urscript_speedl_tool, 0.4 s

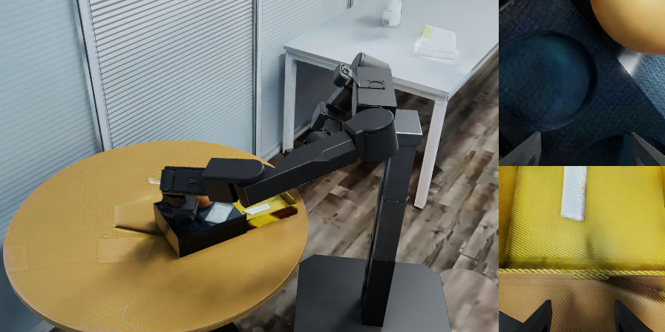R 148 1165 1600, -53 78 -32, -51 1 86, 45. L -216 1144 1387, 4 96 27, 99 0 -14, 64. Camera 1229, 0 56 83, 100 0 0

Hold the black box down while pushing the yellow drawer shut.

speedl(in_tool([-0.025, 0.004, 0.047, -0.03, 0.02, 0.01]), a=5) # right
rq_move(137) # right
speedl(in_tool([0.000, 0.001, 0.004, 0.00, 0.00, 0.00]), a=5) # left
rq_move(92) # left
